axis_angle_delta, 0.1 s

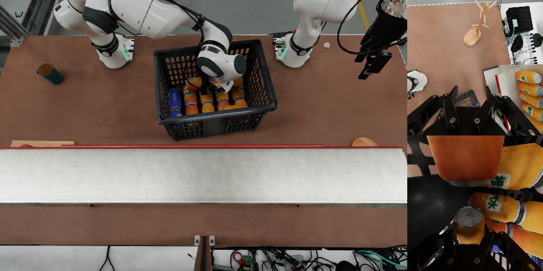R 234 -32 108, -30 -48 -82, 91 12 -41, 67. L 429 488 483, 24 7 -97, 95 -24 21, 77. Camera 830 11 1019, -32 -1 -95, 0 100 -1

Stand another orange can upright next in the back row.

right position: 0.0 -0.4 0.3; rotation: 0.15 -0.99 -0.06 0.1; gripper: 2.6
left position: 0.0 0.0 0.0; rotation: -0.21 -0.97 -0.15 0.1
